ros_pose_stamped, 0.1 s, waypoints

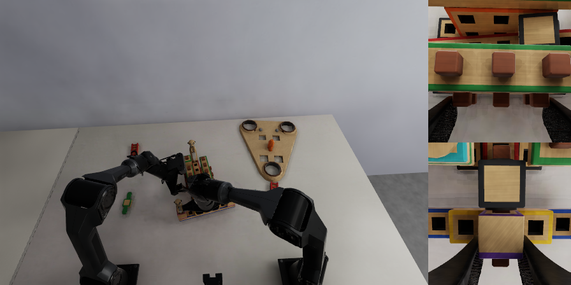R 221 3 88, 12 1 -99, 21 -98 1, 31. L 350 100 67, 10 -51 -86, -98 -21 1, 77. Camera -96 -35 887, 62 0 -79, -3 -100 -3
right_pose: {position: {x: 0.2212, y: 0.0035, z: 0.0878}, orientation: {x: -0.992, y: -0.108, z: -0.059, w: 0.000}}
right_gripper: {position: 0.0309}
left_pose: {position: {x: 0.3500, y: 0.1002, z: 0.0668}, orientation: {x: 0.749, y: -0.606, z: 0.205, w: 0.173}}
left_gripper: {position: 0.0771}

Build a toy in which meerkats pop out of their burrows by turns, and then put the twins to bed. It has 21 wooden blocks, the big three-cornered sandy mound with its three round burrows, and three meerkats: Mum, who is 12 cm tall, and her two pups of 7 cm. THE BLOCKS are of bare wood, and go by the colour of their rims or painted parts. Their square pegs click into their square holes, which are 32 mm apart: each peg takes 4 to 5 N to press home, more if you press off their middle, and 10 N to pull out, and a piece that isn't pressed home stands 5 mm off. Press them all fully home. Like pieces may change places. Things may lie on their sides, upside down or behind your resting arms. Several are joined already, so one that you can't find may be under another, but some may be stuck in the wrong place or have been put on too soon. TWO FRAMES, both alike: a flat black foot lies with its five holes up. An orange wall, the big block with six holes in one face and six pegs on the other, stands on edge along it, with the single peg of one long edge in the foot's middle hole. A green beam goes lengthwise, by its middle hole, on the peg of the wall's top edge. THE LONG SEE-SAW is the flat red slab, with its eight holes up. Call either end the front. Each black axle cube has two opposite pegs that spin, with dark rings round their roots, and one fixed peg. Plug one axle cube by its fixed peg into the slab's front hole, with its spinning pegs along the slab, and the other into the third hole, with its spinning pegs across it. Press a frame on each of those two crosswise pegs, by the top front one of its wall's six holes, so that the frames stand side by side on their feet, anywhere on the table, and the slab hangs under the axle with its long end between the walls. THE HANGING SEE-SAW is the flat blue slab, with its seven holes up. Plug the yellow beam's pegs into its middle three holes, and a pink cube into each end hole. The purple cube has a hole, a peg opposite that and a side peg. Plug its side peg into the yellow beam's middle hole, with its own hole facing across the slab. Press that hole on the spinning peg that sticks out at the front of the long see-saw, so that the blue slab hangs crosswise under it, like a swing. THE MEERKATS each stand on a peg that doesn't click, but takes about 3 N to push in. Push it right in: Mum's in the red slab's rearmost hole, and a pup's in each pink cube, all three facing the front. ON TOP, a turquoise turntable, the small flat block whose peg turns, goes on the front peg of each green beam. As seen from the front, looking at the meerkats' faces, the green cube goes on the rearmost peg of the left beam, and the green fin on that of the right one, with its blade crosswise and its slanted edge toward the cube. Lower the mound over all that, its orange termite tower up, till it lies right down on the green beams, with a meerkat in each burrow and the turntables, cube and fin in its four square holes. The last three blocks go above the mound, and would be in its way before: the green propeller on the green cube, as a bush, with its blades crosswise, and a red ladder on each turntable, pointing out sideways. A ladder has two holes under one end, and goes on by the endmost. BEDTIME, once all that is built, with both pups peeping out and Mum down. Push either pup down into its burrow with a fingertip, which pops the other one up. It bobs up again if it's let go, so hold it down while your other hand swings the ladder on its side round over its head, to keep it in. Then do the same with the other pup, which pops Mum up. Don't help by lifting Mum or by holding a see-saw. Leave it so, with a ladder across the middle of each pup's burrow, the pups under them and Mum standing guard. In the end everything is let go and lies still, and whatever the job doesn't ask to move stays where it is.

right_pose: {position: {x: 0.2111, y: 0.0010, z: 0.0893}, orientation: {x: -0.995, y: -0.100, z: -0.014, w: -0.003}}
right_gripper: {position: 0.0000}
left_pose: {position: {x: 0.3588, y: 0.1027, z: 0.0679}, orientation: {x: 0.755, y: -0.598, z: 0.215, w: 0.160}}
left_gripper: {position: 0.0357}
